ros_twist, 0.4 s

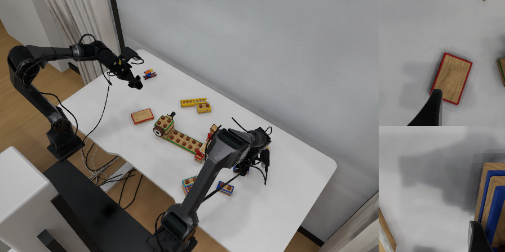R 393 -267 40, -13 21 -97, -85 -53 0, 31. L 321 241 250, 44 -11 -89, -9 -99 8, 85. Camera -242 -561 1182, 46 40 -79, 66 -75 0

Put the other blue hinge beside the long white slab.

right_twist: {linear: {x: -0.001, y: 0.000, z: 0.000}, angular: {x: 0.00, y: 0.00, z: 0.00}}
right_gripper: {position: 0.000}
left_twist: {linear: {x: 0.000, y: 0.000, z: 0.000}, angular: {x: 0.00, y: 0.00, z: 0.00}}
left_gripper: {position: 0.085}
